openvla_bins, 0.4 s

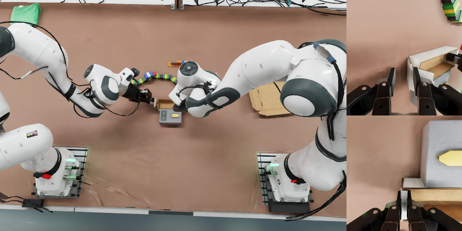R 69 -52 1160, 3 35 94, -100 -2 4, 10. L -119 -76 1155, 64 29 72, 77 -21 -60, 30. Camera 1094, -1 -35 -94

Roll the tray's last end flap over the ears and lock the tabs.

128 128 128 128 128 128 1 138 129 129 127 129 127 87
